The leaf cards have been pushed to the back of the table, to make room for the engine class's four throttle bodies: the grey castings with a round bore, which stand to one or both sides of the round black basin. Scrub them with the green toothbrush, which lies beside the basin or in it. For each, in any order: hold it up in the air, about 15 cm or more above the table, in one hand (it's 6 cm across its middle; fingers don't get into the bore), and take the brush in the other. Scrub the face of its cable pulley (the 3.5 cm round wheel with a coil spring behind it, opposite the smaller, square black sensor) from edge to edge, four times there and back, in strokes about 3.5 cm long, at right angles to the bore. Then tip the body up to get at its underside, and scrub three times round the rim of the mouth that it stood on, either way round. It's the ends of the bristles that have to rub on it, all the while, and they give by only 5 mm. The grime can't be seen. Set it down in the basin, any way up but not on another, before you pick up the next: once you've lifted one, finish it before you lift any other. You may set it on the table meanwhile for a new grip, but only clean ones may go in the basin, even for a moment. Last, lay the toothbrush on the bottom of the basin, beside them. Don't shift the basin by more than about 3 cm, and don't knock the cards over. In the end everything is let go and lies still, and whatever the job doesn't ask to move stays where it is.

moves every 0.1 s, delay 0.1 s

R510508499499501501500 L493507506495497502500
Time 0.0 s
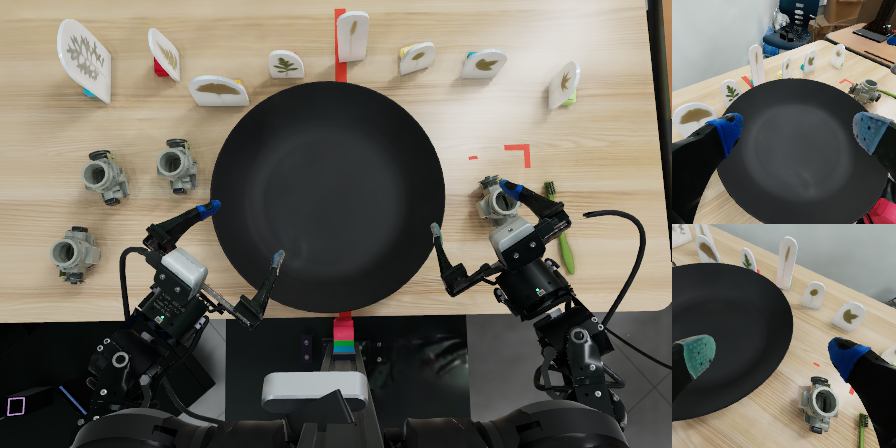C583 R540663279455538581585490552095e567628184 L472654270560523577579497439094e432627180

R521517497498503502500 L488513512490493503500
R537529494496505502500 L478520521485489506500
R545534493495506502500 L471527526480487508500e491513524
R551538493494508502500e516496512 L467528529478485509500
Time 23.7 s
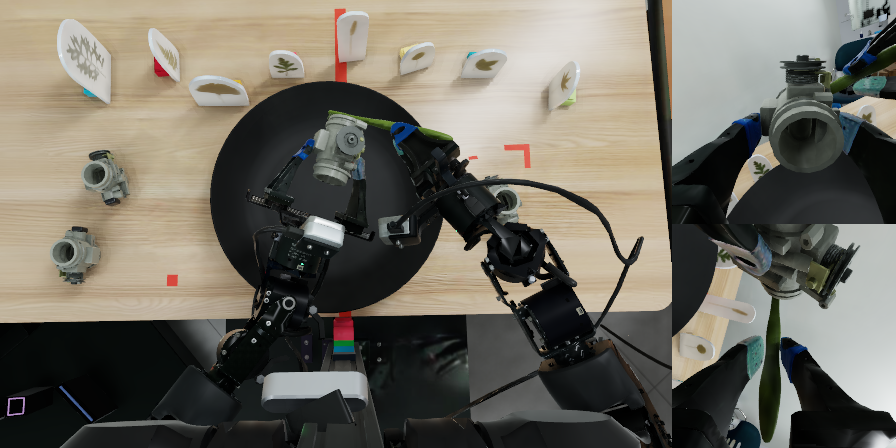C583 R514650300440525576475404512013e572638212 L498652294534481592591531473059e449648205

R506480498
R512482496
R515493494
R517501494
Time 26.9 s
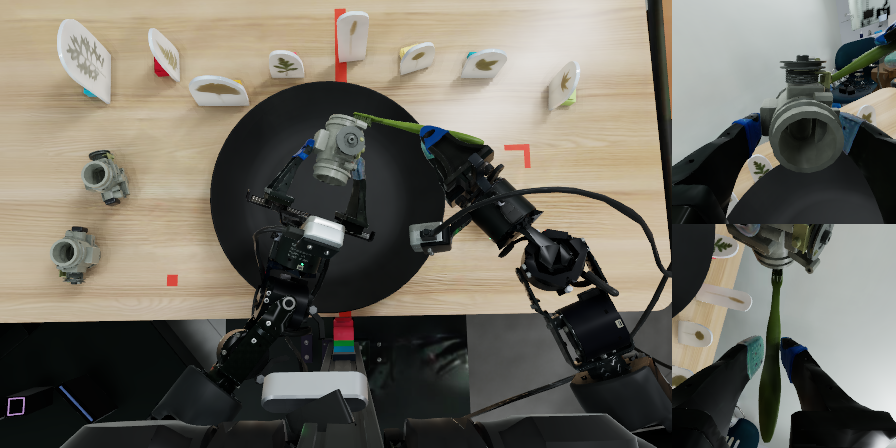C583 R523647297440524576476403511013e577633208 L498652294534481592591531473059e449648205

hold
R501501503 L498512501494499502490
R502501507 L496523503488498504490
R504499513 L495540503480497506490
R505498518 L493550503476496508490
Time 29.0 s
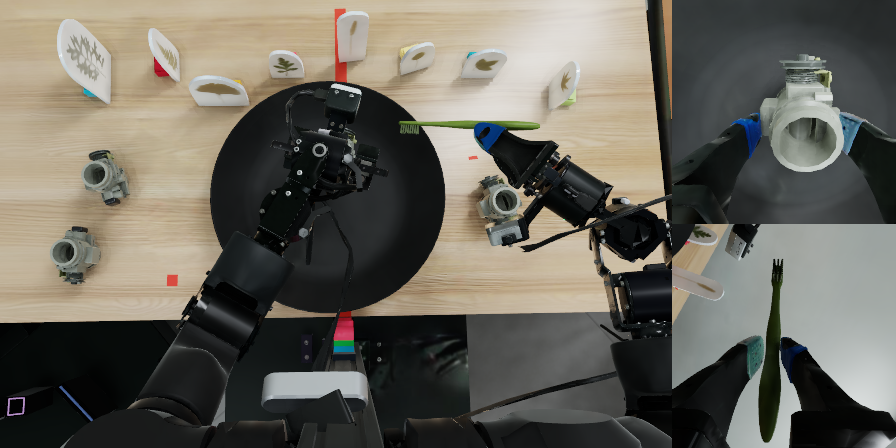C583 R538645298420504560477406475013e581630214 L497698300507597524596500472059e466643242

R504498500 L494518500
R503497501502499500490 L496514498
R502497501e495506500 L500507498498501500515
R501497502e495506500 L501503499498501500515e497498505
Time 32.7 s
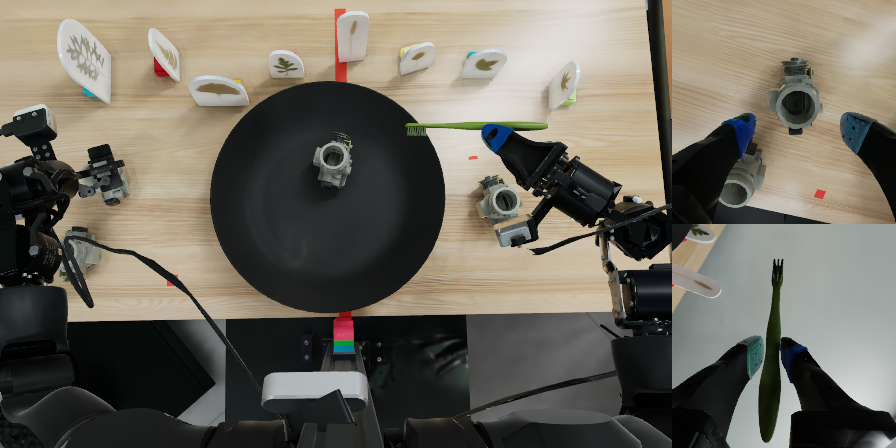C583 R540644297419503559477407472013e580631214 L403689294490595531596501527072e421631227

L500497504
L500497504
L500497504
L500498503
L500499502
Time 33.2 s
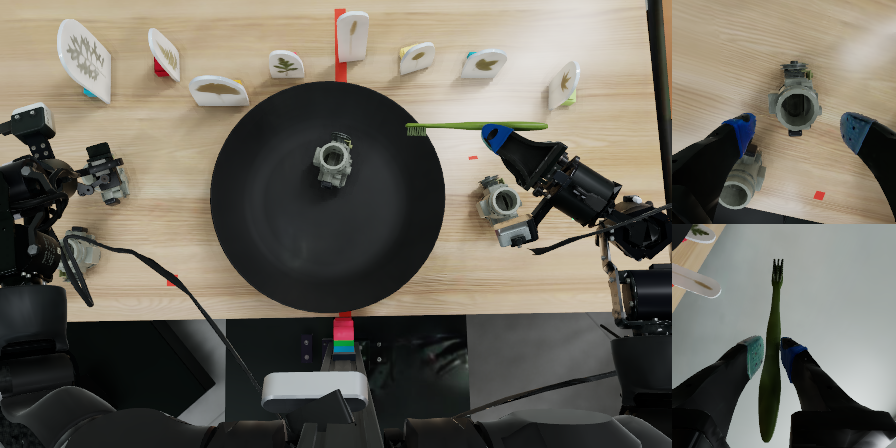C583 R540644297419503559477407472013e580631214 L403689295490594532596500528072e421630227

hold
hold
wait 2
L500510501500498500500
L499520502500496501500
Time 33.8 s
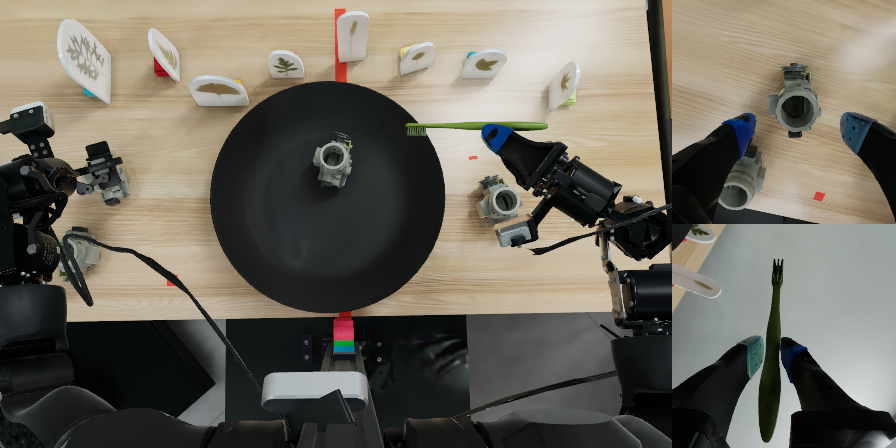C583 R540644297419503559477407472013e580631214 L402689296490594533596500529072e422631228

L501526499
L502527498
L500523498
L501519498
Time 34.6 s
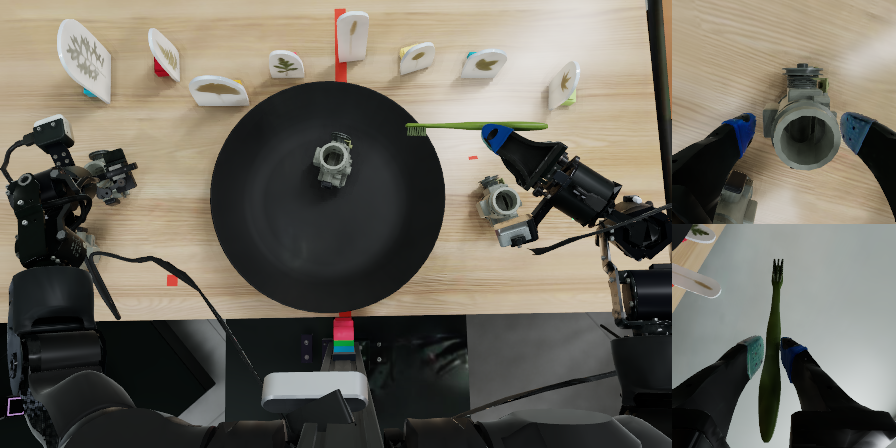C583 R540644297419503559477407472013e580631214 L402703296489594533595500532059e426634233

L501501499499500500460
L501501499499500500460
L501501499500501500460
hold
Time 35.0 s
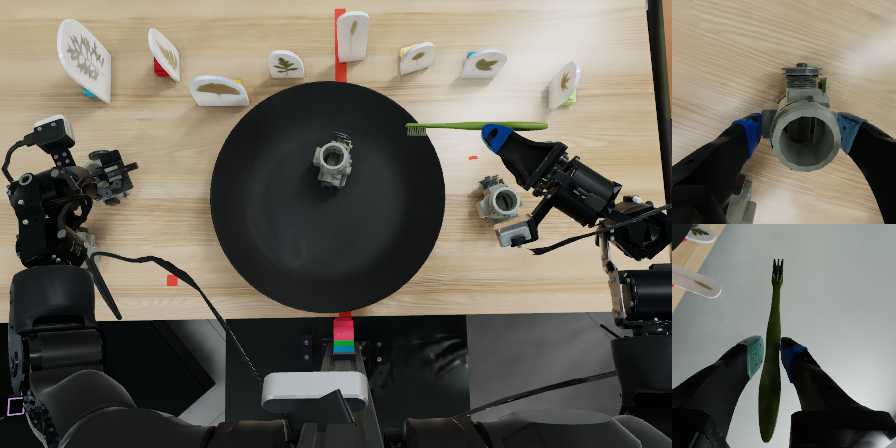C583 R540644297419503559477407472013e580631214 L402703296489594533595500532059e426634232

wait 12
R498500501 L500487499
R497501502 L500473499
R495500504 L499450505
R493501506 L497430513505499501490
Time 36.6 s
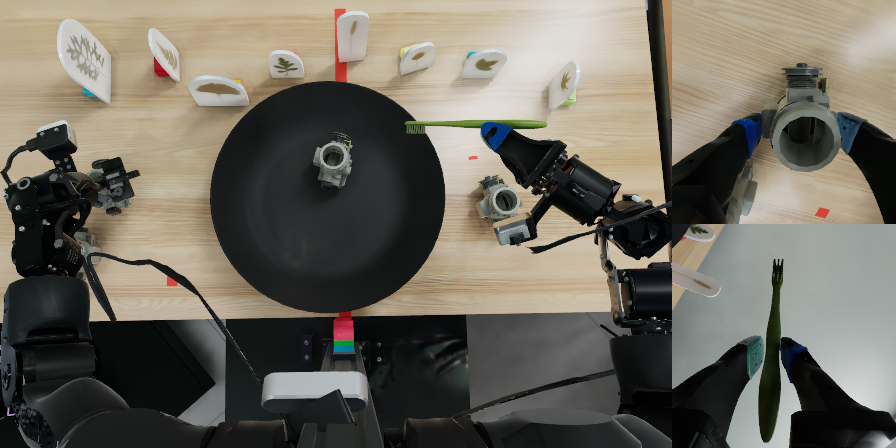C583 R539644298419502559477407472013e579632215 L404697292490596527595501531059e423632228

R489502508e491510506 L513428513508502499490
R487502509501500500490e489511508 L530434508510504496490
R487500511 L549449503510507493490
R487500512 L555457502510507493490
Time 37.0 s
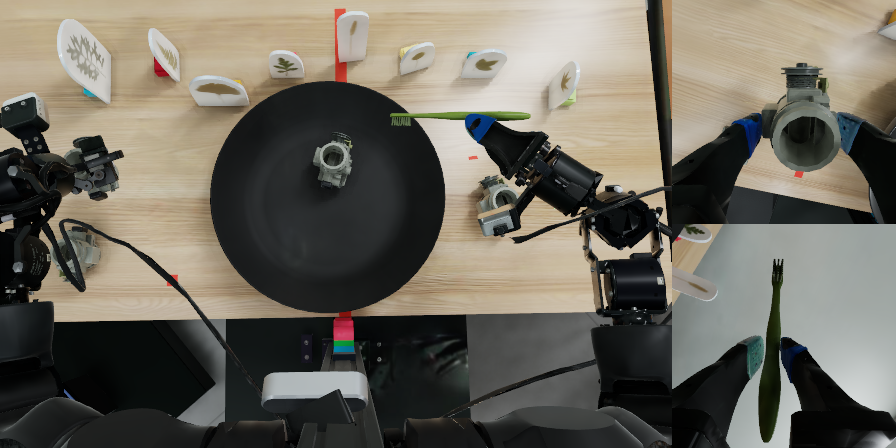C583 R535644302419502559476407471013e575635217 L414673294497594535596493527059e418629222

R486502511501499501490 L561467501511508491490
R486502510 L564472501512508490490
R486502510 L567478499512508489490
R486502510501499500490 L568480499512508489490e510511497
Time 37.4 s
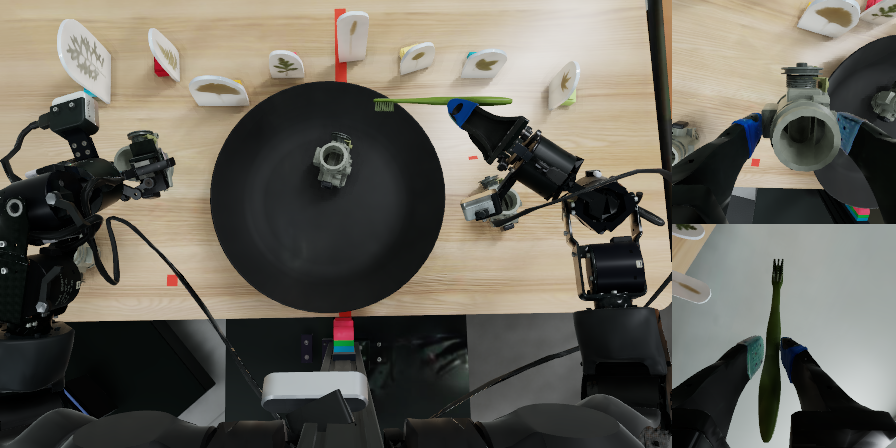C583 R529645306419501559477407470013e572637222 L440665292513588545596478515059e420631218

R487503509 L567482499511508489490e513513500
R488502508 L567483497511508489490
R488502506 L568484497511507488490
R488504504 L568483497510507488490
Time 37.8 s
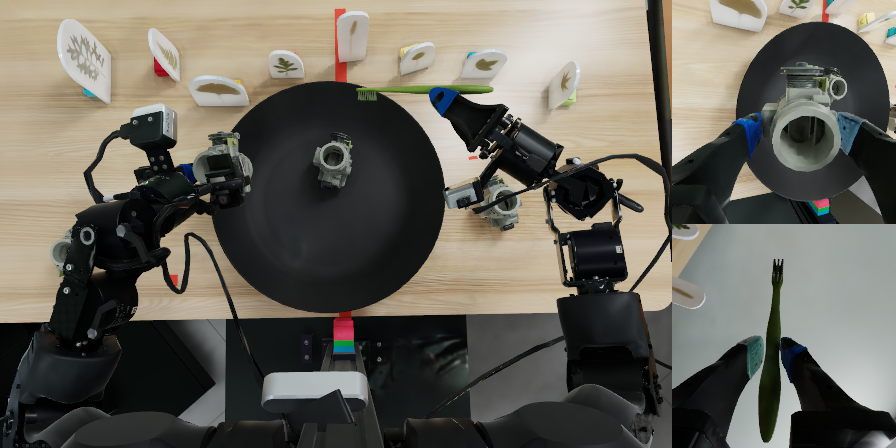C583 R524645309419500558477408469013e570639225 L467662290531579553593462502059e428638218

R489505501501499500490 L568483497509507489490
R490505498 L568480499510507489490e543523505
R494506491 L559480500510506490490e544521501
R497507485 L552483497507505490490
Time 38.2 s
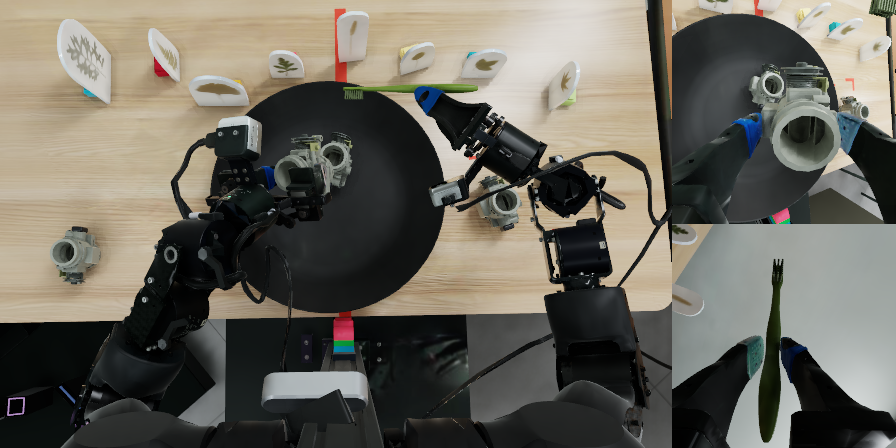C583 R521646309419499558478408467013e568640225 L493658288547569555586450489059e440645219

R498508484 L536488499506503494490
R499506488e508496490 L527489502505502495490
R501502494e507495495 L512491505504500497490e519504497
R500503496 L504490506504499498490e514503497
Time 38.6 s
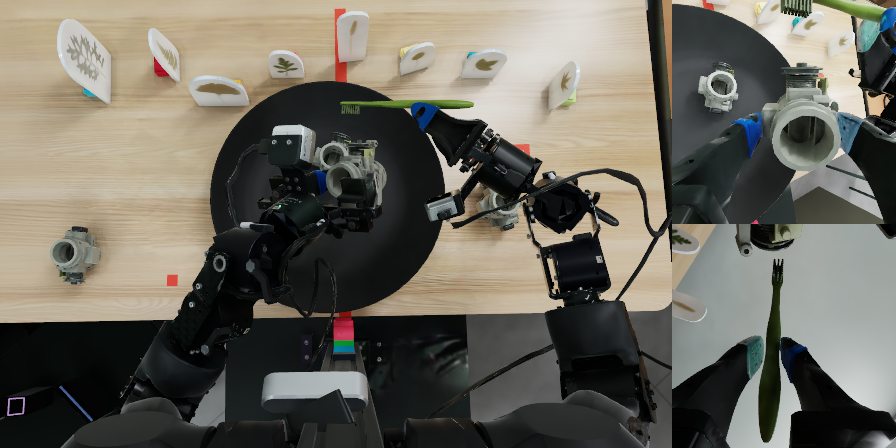C583 R521648305419500558477408468013e569640222 L505657286553565555583447483059e448648219

R499502497 L500492505502498498490
R499502497 L499493505
R499502498 L499492505503499499490
R499501498 L500492505503499499490
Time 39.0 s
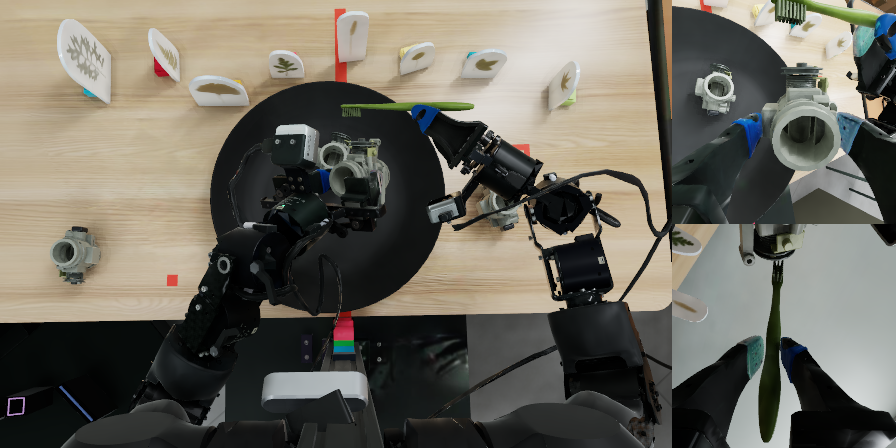C583 R520649305418500558477408468013e570639222 L504657287552565556583446485059e451649218

L500493504
L500493504
L500496503
L500498501
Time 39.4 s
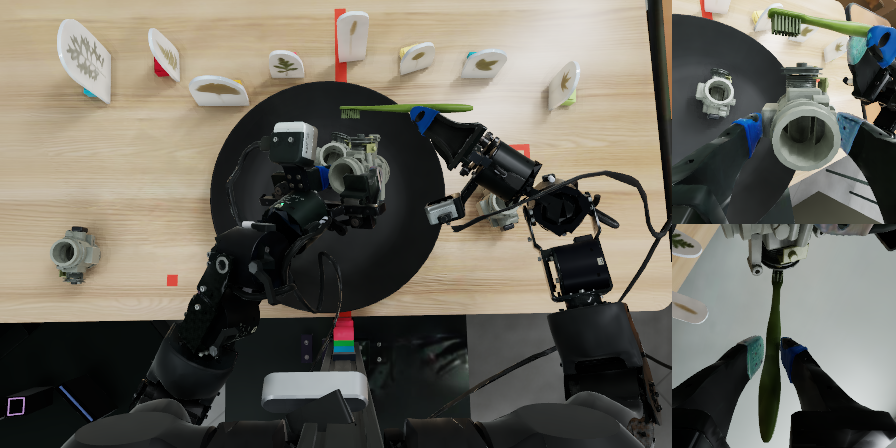C583 R520649304418500558478408468013e570639221 L504656288552563557583446484059e451649219

hold
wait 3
R500503492
R500506485
R500508484
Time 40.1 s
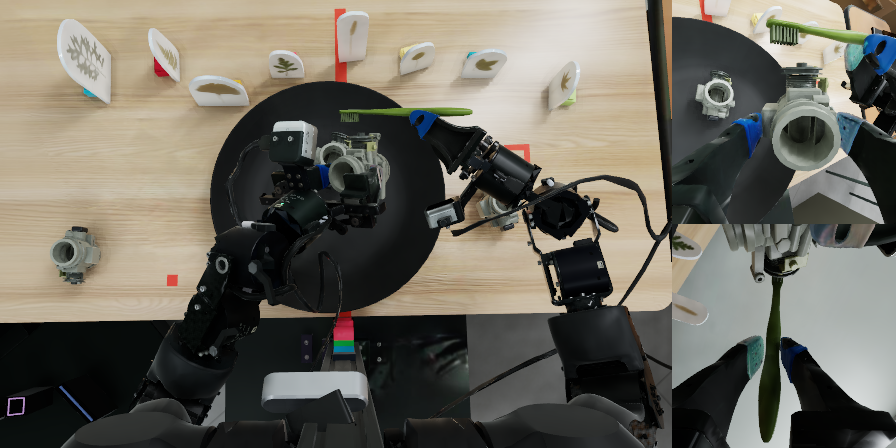C583 R520650301418500557478408468013e570639219 L504655288552563558583446484059e451649219

R500505488
R501502494
R500501498
hold
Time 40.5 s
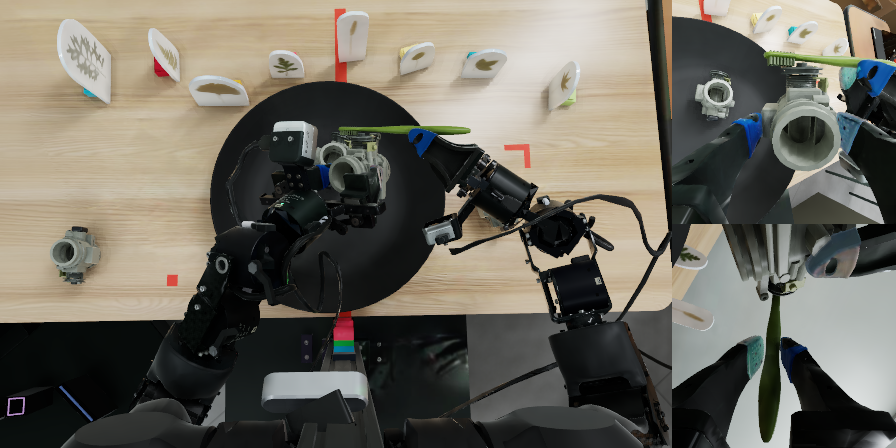C583 R520651298418499558479408468013e571639216 L505655288552563557583446484059e451649219

hold
hold
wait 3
R503499499
R506497499
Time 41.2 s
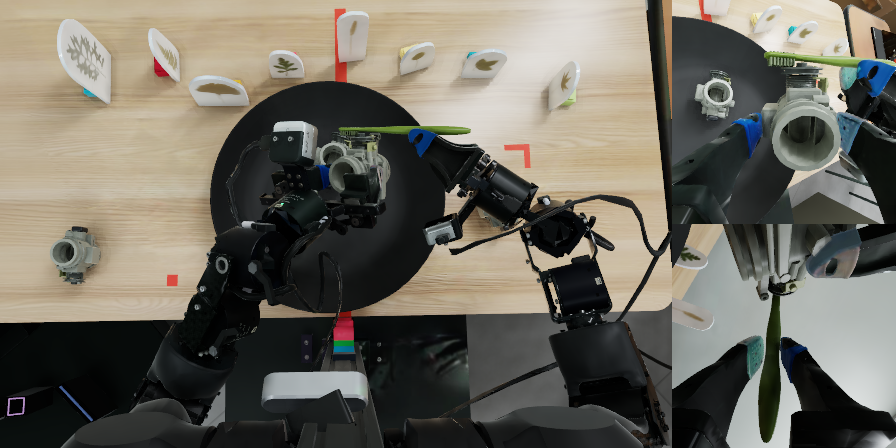C583 R520651298418500557478408468013e572638216 L505655288552563557583446484059e451649219

R514492498
R520488495
R518490496
R511493497
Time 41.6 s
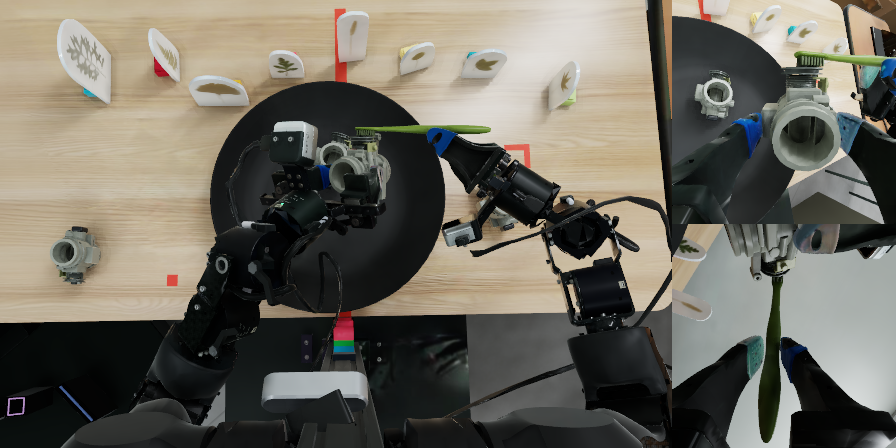C583 R527647297418500558478408468013e574636215 L505655287553563557582446484059e451649219

R501499499
R495504501
R486510504
R478515506
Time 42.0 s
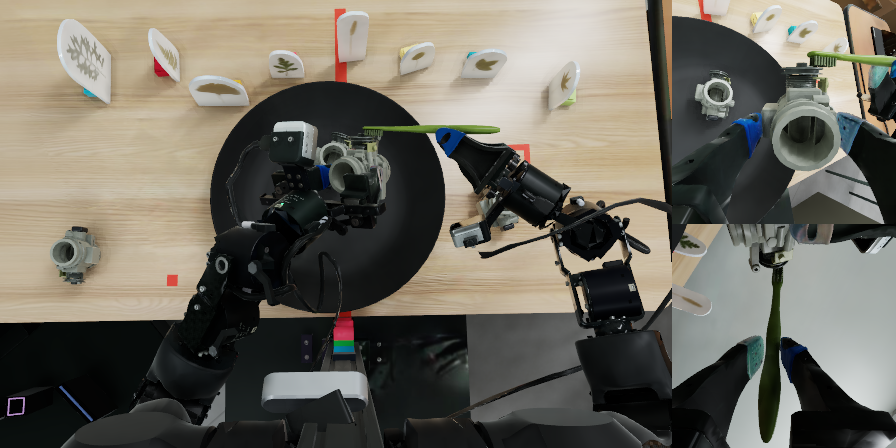C583 R526648298419500558476408468013e574636215 L505655287553563557583446484059e451649219

R480511505
R487507503
R498501500
R505497498
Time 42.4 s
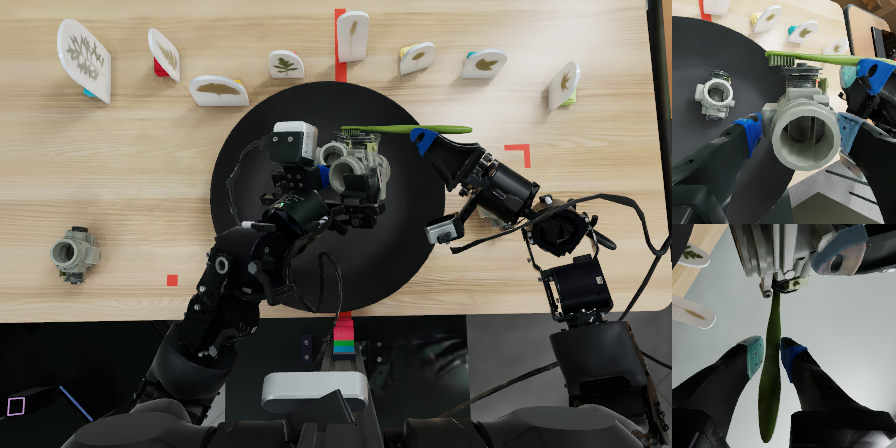C583 R520652299418500558477408468013e572638216 L505655287553563557583446484059e451649219

R514490496
R521486494
R518489496
R512493497
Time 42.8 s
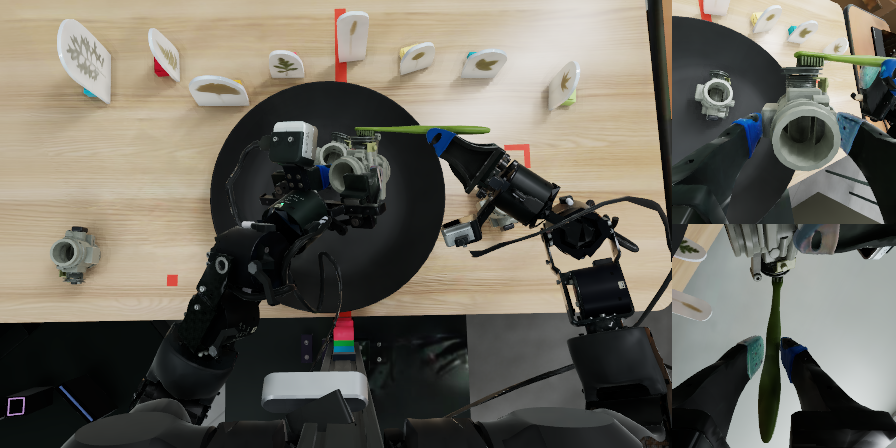C583 R527647297418500558477408468013e574636215 L505655287553563557583446484059e451649219

R502499499
R495504502e491508500
R485510504e485513503
R479514506
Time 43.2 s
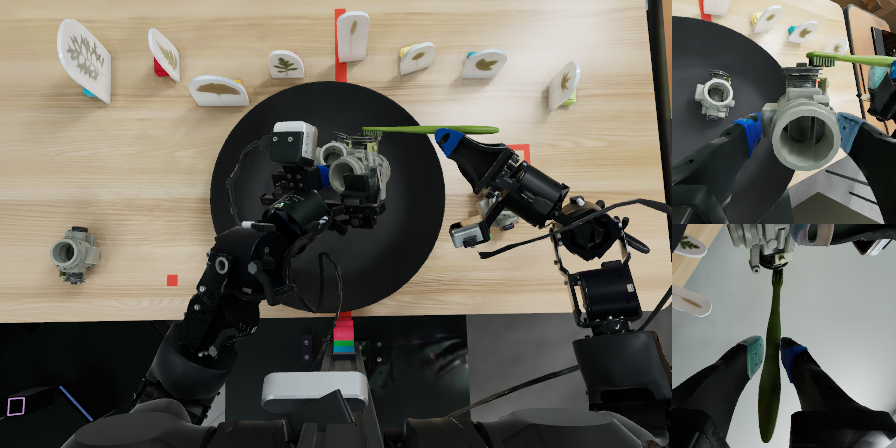C583 R525648298418500558477408467013e573637215 L505655287552563557583446484059e451649219

R482511505
R487507503
R497501501
R504497498
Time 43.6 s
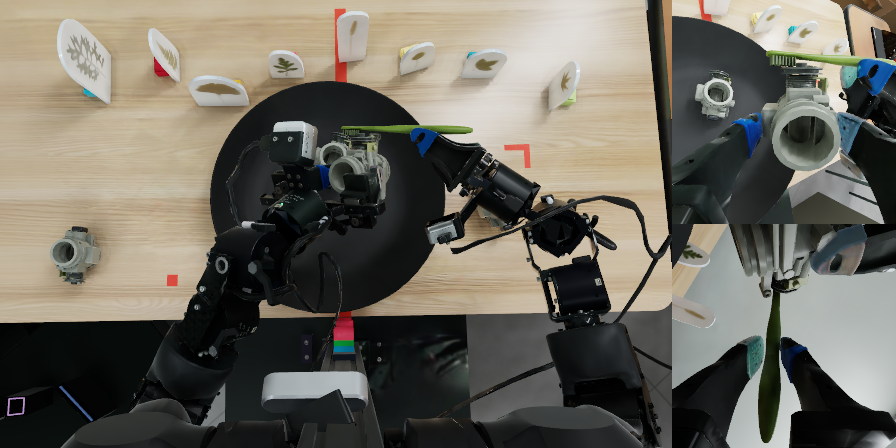C583 R520651299418500558477408468013e570639215 L505655287552563557583446484059e451649219

R514490496
R521486494
R519489496
R512494497
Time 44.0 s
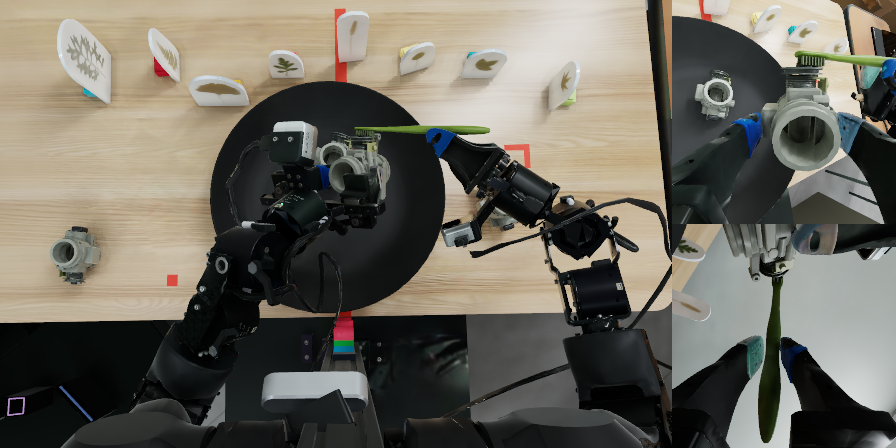C583 R526647297418499557478408467013e573637214 L505655287552563557583446484059e451649219

R502500499
R495504502
R485510504
R478515505
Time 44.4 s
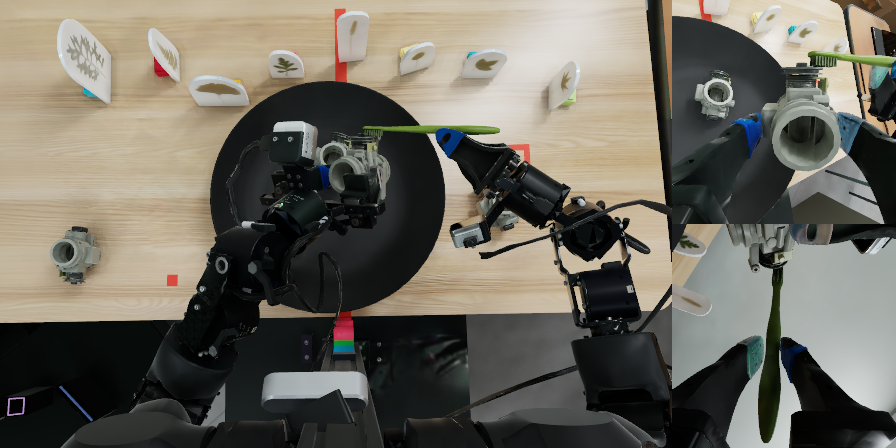C583 R525648298418500558476409467013e573637214 L505655287552563557583446484059e451649219

R481512504
R487507503
R497501501
R504497498
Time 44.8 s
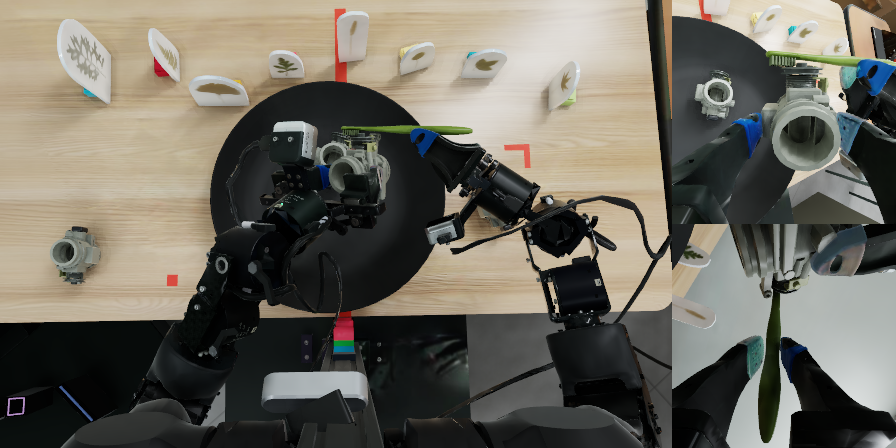C583 R520652299418500558477408468013e570639215 L505655287552563557583446484059e451649219

R514490496
R521485495
R519489496
R512494497
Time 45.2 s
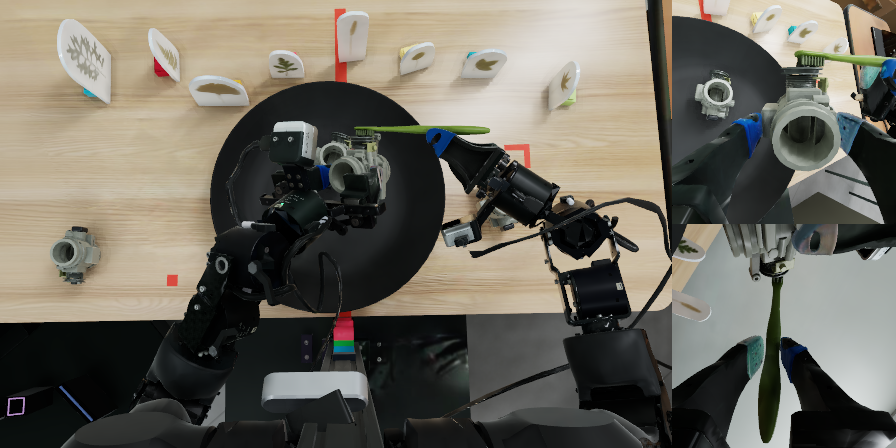C583 R526647297418499557478408467013e573637214 L505655287552563557583446484059e451649219

R502500499
R495504502
R485509504
R477514505
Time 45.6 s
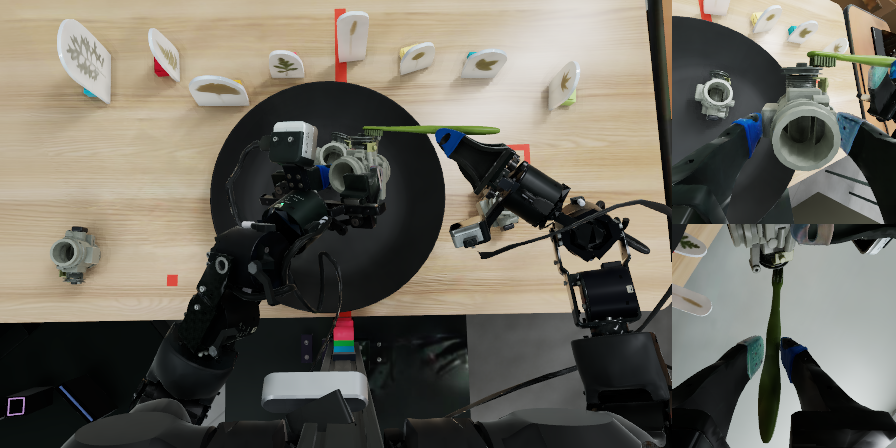C583 R525648298418500558476408467013e573637214 L505655287552563557583446484059e451649219

R480512504
R487508503
R498501501
R505496498
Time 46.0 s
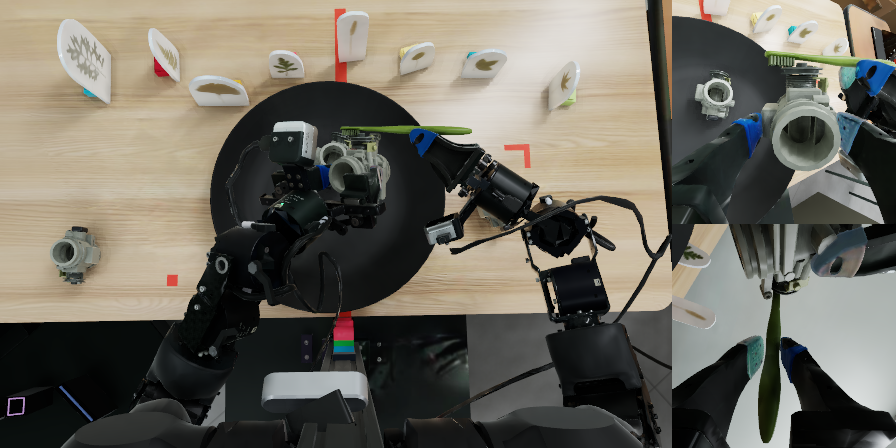C583 R520652299418500558477408468013e570639215 L505655287552563557583446484059e451649219

R514490496
R521486494
R519489496
R512494497
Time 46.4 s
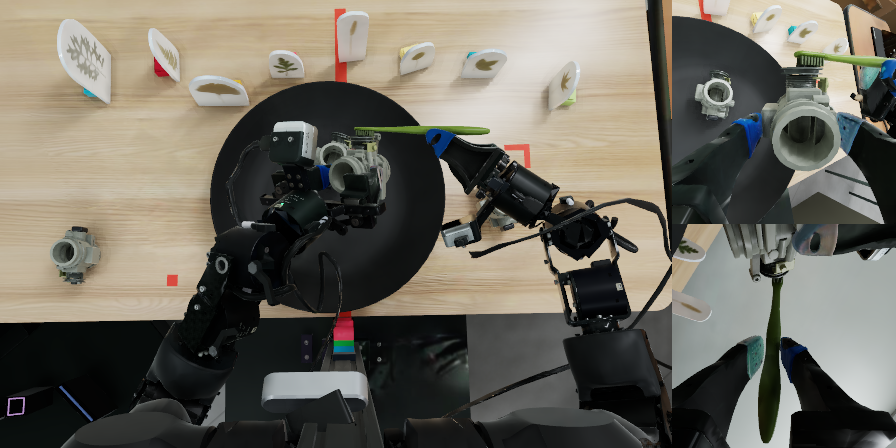C583 R526647297418499557478408467013e573637214 L505655287553563557583446484059e451649219

R505497498
R502499499
hold
hold
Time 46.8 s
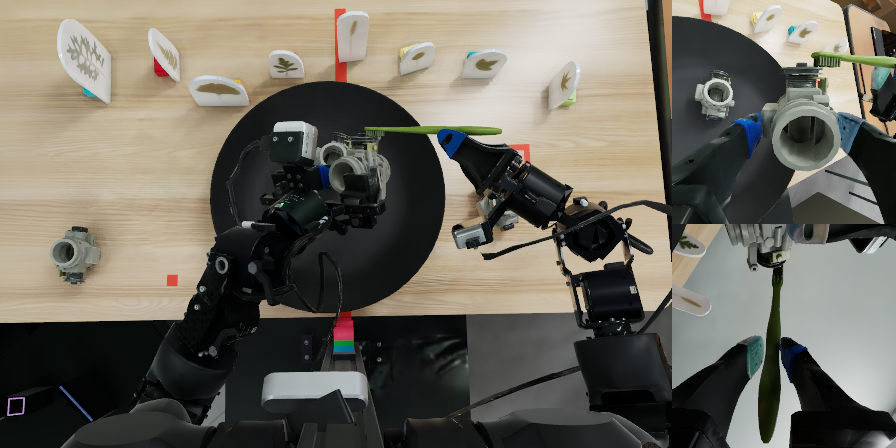C583 R527646297418500557478408467013e575636214 L505655287553563557583446484059e451649218

R500498506 L499499502506499502490
R500496512 L497499503511498504490
R500494520498502500490 L495499502518497507490
R499496524496503501490 L493499501523496509490e498499469
R496498523493506503490 L496500499525498509490e498497468
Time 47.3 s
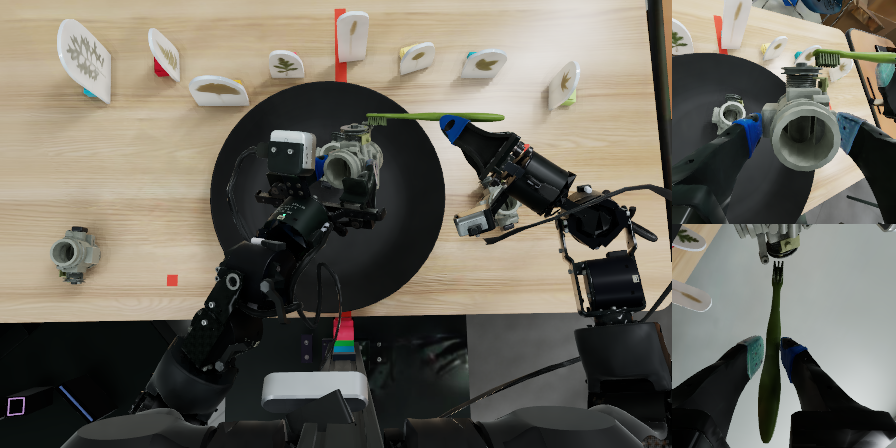C583 R528645303419502559477407471013e574636217 L501654291542550576589461476059e450649212

R494502520491508505490 L499501499525498508490
R491505514490508505490 L498502500525499510490
R489506511488508505490 L497503500525499511490
R488506508489508505490 L499502500525500511490
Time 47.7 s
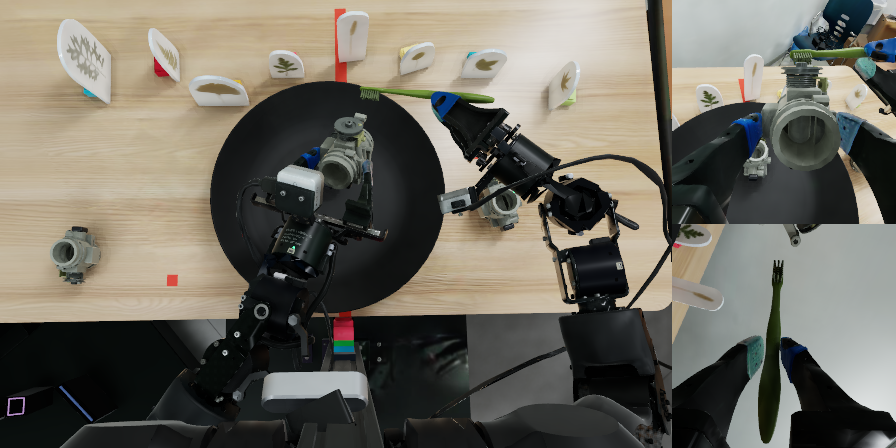C583 R525648309426509567480403490013e571639220 L500652292534522591594484469059e448647204

R487506505490509505490 L499502500526500511490
R487506501490508505490 L499502500526500511490
R487507497490506504490 L498502499526500511490
R490504492495504502490 L499500500522501509490
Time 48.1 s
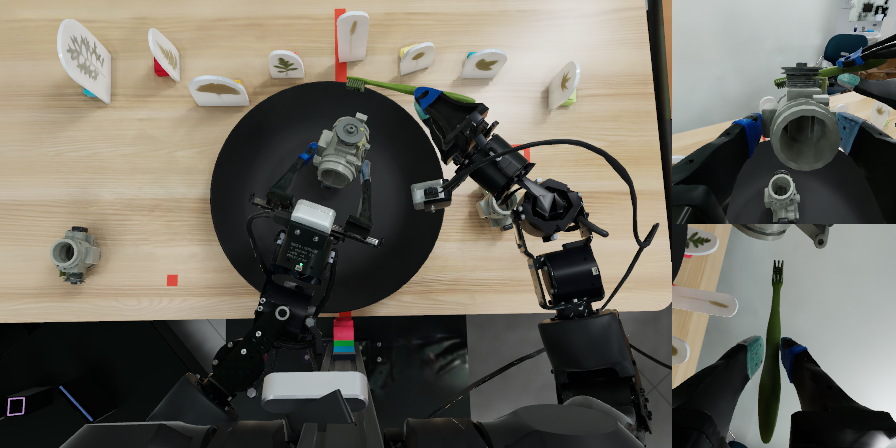C583 R521651310434515573485401507013e568641218 L499651292534490594594511467059e447647204

R492500487 L499499501519500508490
R495500487 L500498500515500507490
R497500491 L500499500511500505490
R499500496 L500498500506500502490
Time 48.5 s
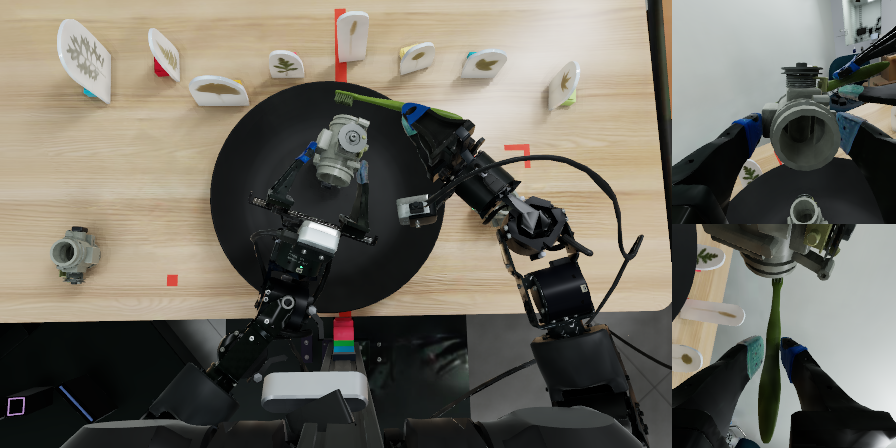C583 R518651305434515573486401508013e567641215 L499650293536474590592525470059e448648206

Le505501499
Le505501498
hold
hold
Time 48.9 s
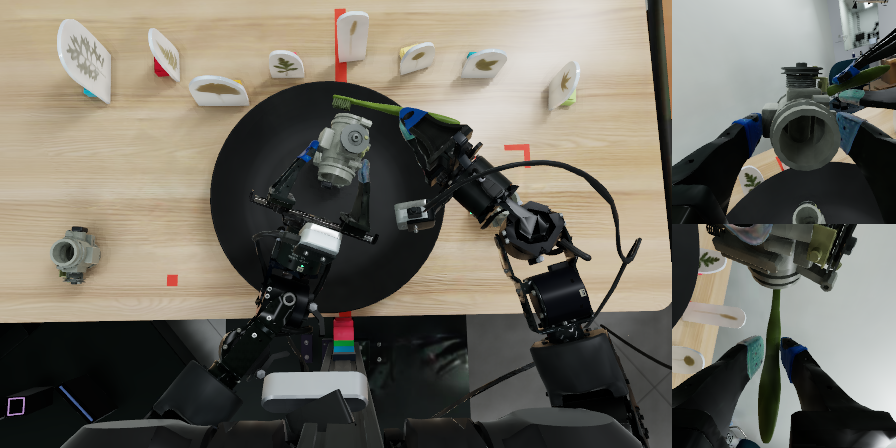C583 R517651304434515573486401508013e567641214 L499650293536473589592526470059e449648206

hold
hold
hold
hold
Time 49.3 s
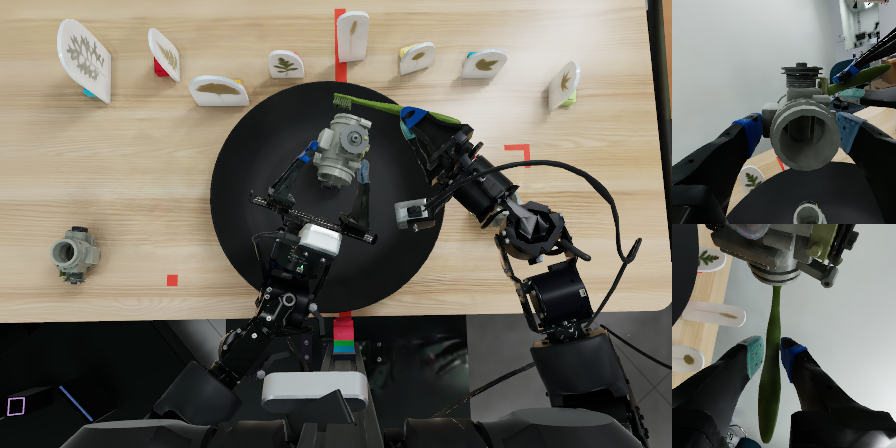C583 R518651305434515574486401508013e567641213 L499650293536473589592526471059e449648206

hold
R497498494
R494497488
R494498487
R496499489
R499500495
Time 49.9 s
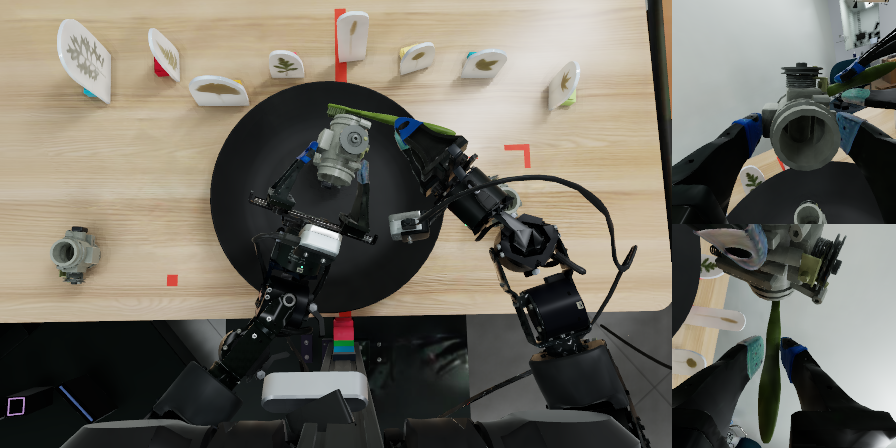C583 R516650300434515574487401508013e567641211 L499650293536473589592527471059e449648206

R500500498
hold
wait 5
R501494500
R501488500
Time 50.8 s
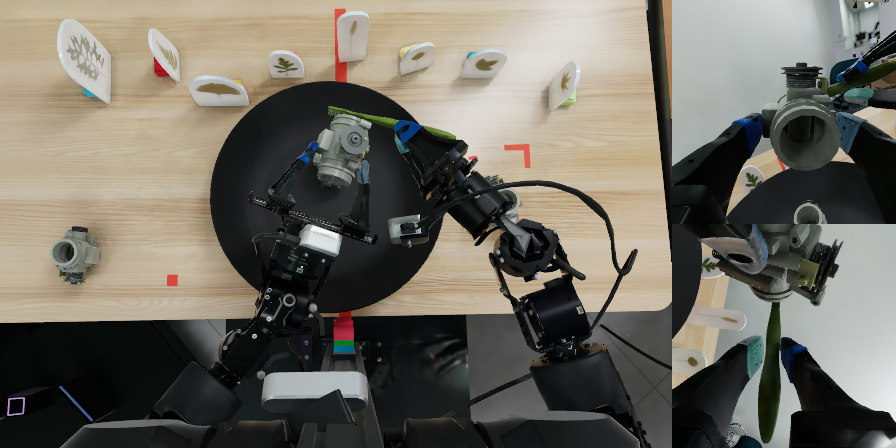C583 R516650300435516574486401508013e568640210 L499650292536473589592527471059e449648206

R507485498
R513486495
R517496494
R517503494
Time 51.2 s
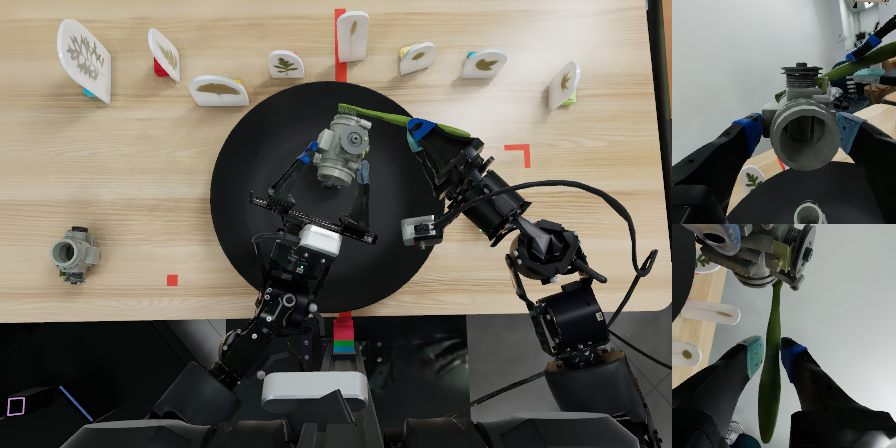C583 R521645299434515574486401508013e571638208 L499650292536473589592527471059e449648206

R514511494
R511517495
R504520497
R497521499
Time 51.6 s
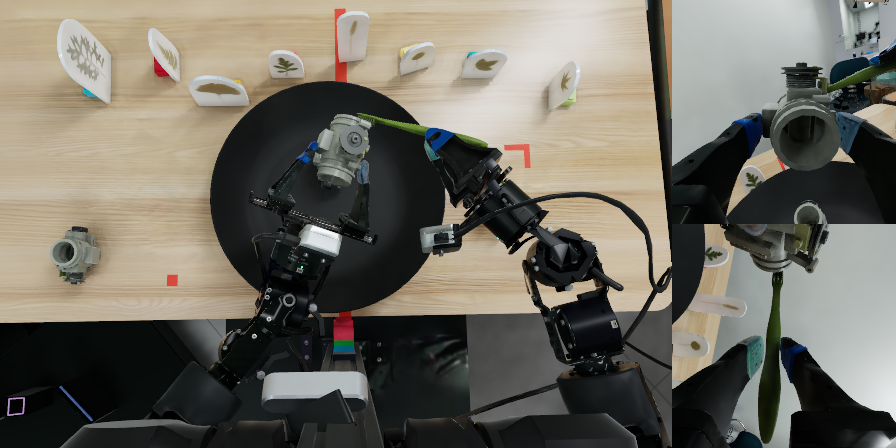C583 R525650297435515574485401507013e571637206 L499650292536473589592527471059e449648206

R489517502
R484513504
R481502506
R480495507
